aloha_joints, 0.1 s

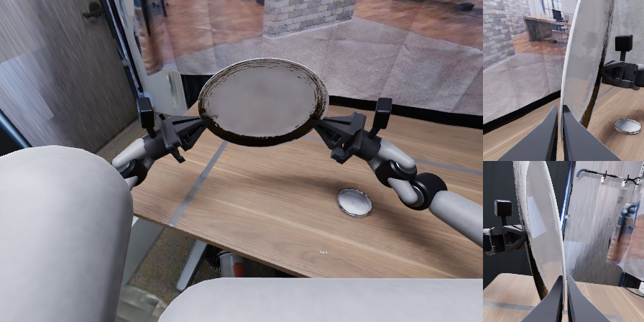R joints 2 61 -17 -119 50 -30 -43, 485 -98 233, 36 89 27, 90 -40 15, 4. L joints -14 69 -38 -107 62 -46 -47, 486 141 234, 35 -89 29, -90 -40 -14, 4. Torso joints 694. Base. Camera 64 60 544, 70 0 -72, 0 -100 0
[-0.242, 1.201, -0.662, -1.876, 1.080, -0.803, -0.829, 0.04, 0.032, 1.063, -0.305, -2.083, 0.880, -0.525, -0.746, 0.04, 0.694, 0.000, 0.000, 0.000]

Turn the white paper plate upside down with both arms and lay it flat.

[-0.219, 1.083, -0.605, -1.778, 0.984, -0.916, -0.876, 0.00, 0.031, 0.940, -0.285, -1.984, 0.785, -0.662, -0.827, 0.00, 0.694, 0.000, 0.000, 0.000]
